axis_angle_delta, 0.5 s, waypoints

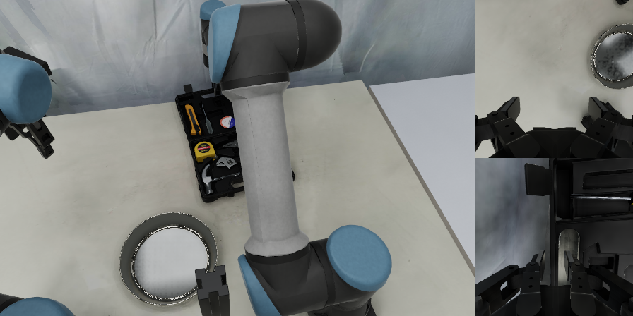R 730 -160 39, 5 1 -100, -100 -4 -5, 26. L 328 272 336, -3 1 -100, -68 -73 1, 85. Camera -200 -3 883, 59 -15 -80, -23 -97 1

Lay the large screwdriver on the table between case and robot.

right position: -2.2 -0.5 4.0; rotation: -0.04 0.13 0.99 7.4; gripper: 3.3
left position: 0.0 0.0 0.0
